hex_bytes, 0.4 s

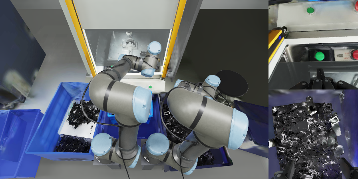R 444 994 502, 0 100 -1, 100 0 0, 87. L 117 841 790, 0 89 45, -100 0 1, 0. Camera 1441, 0 84 55, 100 0 0

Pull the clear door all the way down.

8008008008008008000028578018AB8017FE800FFF
